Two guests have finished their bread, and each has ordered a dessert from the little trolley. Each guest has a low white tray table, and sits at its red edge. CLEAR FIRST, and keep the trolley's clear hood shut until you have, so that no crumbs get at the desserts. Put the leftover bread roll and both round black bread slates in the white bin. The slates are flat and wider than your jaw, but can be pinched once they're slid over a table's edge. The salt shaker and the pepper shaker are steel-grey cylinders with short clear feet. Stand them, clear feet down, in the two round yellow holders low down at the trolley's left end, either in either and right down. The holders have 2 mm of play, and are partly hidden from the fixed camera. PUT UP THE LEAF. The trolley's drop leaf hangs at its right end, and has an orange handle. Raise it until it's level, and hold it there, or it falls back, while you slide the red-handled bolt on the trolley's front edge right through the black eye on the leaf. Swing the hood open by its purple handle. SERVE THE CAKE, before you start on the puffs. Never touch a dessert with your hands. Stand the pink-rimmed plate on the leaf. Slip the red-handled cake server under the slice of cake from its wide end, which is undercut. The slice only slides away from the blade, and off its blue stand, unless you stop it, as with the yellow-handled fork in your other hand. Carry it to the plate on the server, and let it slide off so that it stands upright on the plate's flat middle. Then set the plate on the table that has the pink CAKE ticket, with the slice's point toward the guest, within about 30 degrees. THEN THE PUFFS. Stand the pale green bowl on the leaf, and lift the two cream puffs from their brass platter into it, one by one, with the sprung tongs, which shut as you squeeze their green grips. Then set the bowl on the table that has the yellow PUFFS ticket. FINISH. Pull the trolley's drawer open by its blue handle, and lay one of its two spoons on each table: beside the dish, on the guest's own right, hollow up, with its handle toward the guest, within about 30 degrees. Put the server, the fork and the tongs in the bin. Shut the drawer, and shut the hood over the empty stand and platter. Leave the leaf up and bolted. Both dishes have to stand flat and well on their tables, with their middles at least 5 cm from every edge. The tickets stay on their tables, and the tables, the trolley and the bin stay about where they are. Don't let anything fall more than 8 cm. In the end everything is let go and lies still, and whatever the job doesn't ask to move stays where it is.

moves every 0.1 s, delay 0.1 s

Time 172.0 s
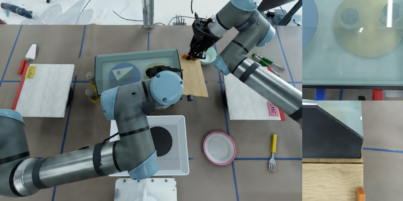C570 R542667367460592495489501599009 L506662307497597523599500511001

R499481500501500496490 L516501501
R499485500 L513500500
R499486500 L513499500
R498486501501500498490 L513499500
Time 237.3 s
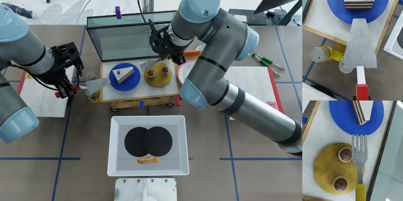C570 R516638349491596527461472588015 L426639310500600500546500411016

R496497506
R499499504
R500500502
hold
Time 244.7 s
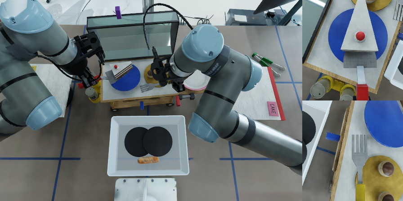C570 R518649323489597520473478594015 L445638319509599505546500411016

R522522398491511503490
R520515414492509502490
R514509445495506501490
R509505466497503501490
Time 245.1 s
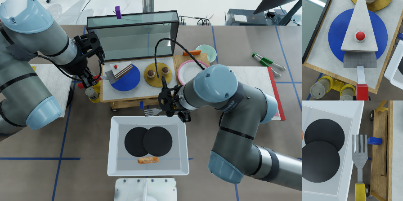C570 R523654297488598513482485597015 L445638319509599505546500411016

R505504481
R503502490
R501502495
R501501497
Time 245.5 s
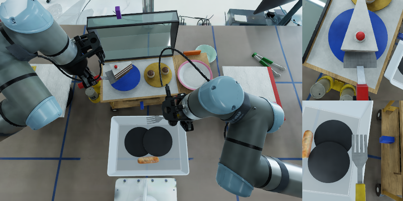C570 R524655291488599511484487598015 L445638319509599505546500411016

hold
hold
hold
hold
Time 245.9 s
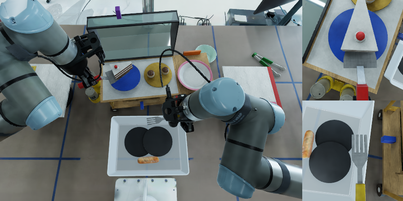C570 R525655291487599511484487598015 L445638319509599505546500411016

hold
R493511498499502500490
R477537489496505500490
R457571474492509501490
R442600458489512502490
R450586462490510502490
R451590456490511502490
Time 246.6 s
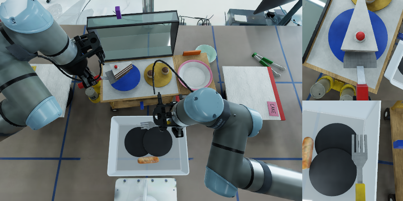C570 R514672284487599506491493599015 L445638319509599505546500411016

R462574460492509501490
R473554470494507500490
R483535480496504500490
R490519489
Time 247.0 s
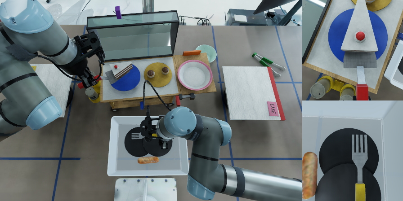C570 R507687277486599501498499600015 L445638319509599505546500411016

R495509495
R497504498
R499502499
hold
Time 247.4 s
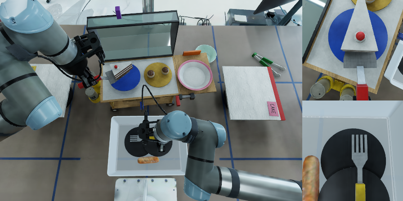C570 R505691275486599500499500600015 L445638319509599505546500411016

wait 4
R500505500
R500511500
R500517500
R500521500
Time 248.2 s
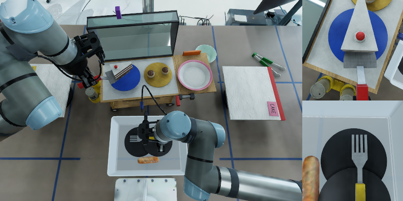C570 R505692274486599499499501600015 L445638319509599505546500411016

R500519500
R501514501
R501509501
R501505501501500500519
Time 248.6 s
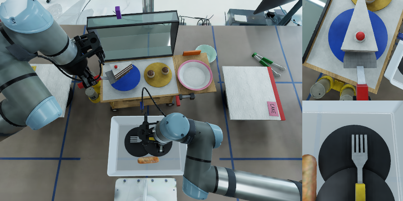C570 R505696274486599499499501600015 L445638319509599505546500411016

R501503500501500500519
R501502500501500500519
R501502500500500500519
R501501500500500500515
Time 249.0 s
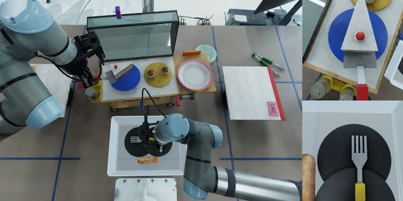C570 R505697274486599500499500600026 L445638319509599505546500411016

hold
hold
hold
hold
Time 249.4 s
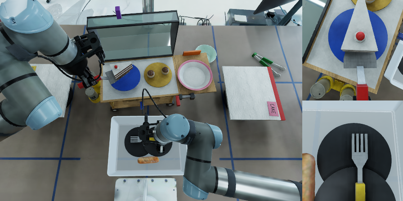C570 R505697275486599500499500600033 L445638319509599505546500411016

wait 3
R500493501
R500487501
R499481501
R499478501
R499476500
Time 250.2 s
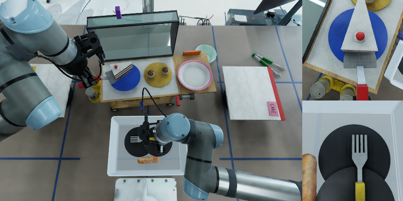C570 R505695274486599500499500600033 L445638319509599505546500411016

R499475500
R499474500
R499477501
R499483501
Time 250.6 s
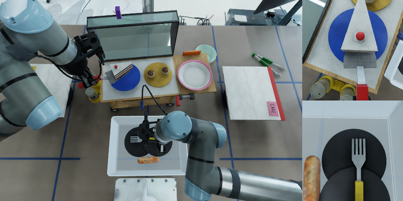C570 R505689274486599500499500600033 L445638319509599505546500411016

R499489501
R499493501
R499496501
R499498500
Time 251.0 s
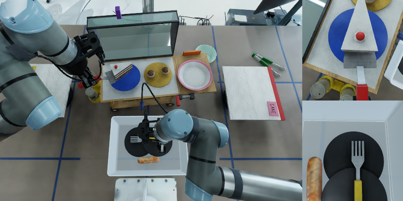C570 R505686274486599500499500600033 L445638319509599505546500411016

hold
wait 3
R506498504502498502500
R523489513506491507500
R545474524512482513500
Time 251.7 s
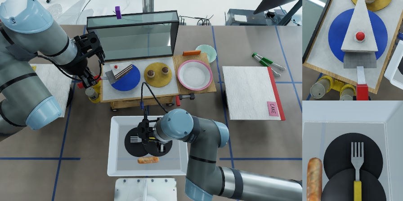C570 R505685275485599500498500600033 L445638319509599505546500411016

R566453533519473518500
R579433536525468521500
R579421532527468520500
R566427524524473517500
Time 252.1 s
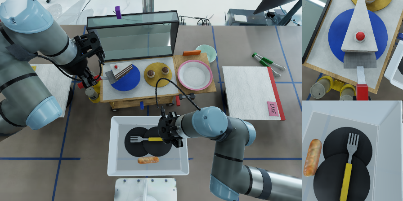C570 R518677281472595509480485597033 L445638319509599505546500411016

R546445515518482511500
R528465508511489507500
R515481504506494504500
R508491502503497502500
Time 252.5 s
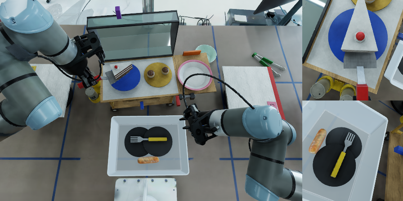C570 R531662286458589518466466588033 L445638319509599505546500411016

R504496501
R502498500
hold
hold
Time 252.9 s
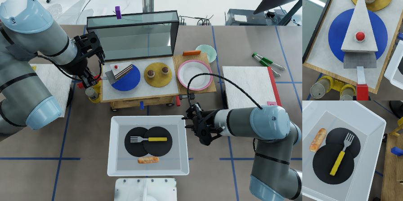C570 R532661286457588519465464587033 L445638319509599505546500411016

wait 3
R501501503501500500500
R505500512503498501500
R511498526507494503500
R521497542512490505500
R532494555517486507500
